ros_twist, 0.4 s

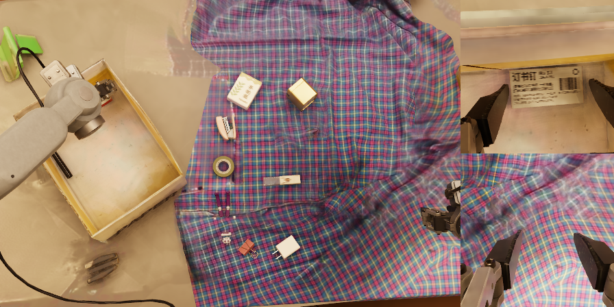R 283 -375 151, 31 3 -95, 8 -100 0, 52. L 557 334 22, 32 9 -94, 56 -82 11, 74. Camera 146 28 1238, 23 0 -97, -1 -100 0

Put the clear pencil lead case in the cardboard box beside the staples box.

right_twist: {linear: {x: 0.000, y: 0.000, z: 0.000}, angular: {x: 0.00, y: 0.00, z: 0.00}}
right_gripper: {position: 0.052}
left_twist: {linear: {x: 0.000, y: 0.001, z: 0.042}, angular: {x: 0.00, y: 0.00, z: 0.00}}
left_gripper: {position: 0.073}
